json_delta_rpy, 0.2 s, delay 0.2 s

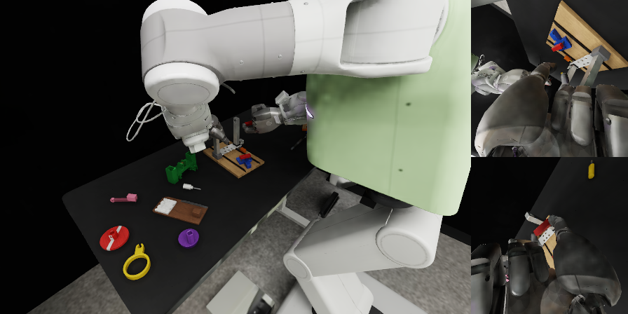R 412 -57 169, 90 -36 -27, -36 -93 5, 45, tips -50 -70 199, -49 -127 200, -24 -79 96, -4 -83 91, 16 -88 80. L 422 93 142, -23 -48 -85, 90 -45 1, 21, tips -42 79 195, -42 107 195, -25 76 99, -5 79 94, 14 82 85. Camera -67 610 564, 53 -62 -57, -76 -65 0

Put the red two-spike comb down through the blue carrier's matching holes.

{"right": {"position": {"x": -7.3, "y": -3.1, "z": -10.0}, "rotation": {"roll": 2.7, "pitch": 4.1, "yaw": -2.0}, "grip": 0.00}, "left": {"grip": 0.24}}
